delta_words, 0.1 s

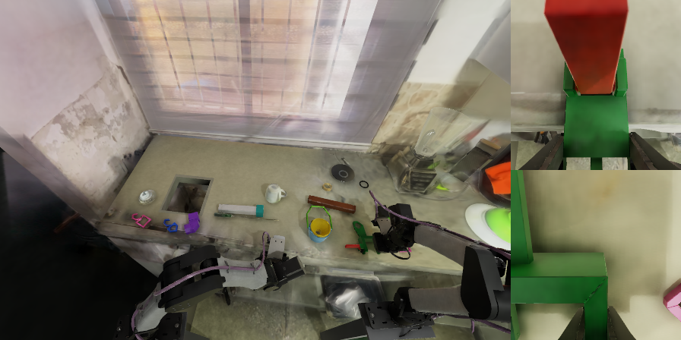R 476 853 323, 0 98 17, 100 0 1, 9. L 69 865 300, 10 72 69, 99 1 -15, 34. Camera 875, 0 77 64, 100 0 0

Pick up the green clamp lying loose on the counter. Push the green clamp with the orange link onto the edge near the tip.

R right 0 close 9 L right 4 down 2 near 4 tipnear 1 close 11
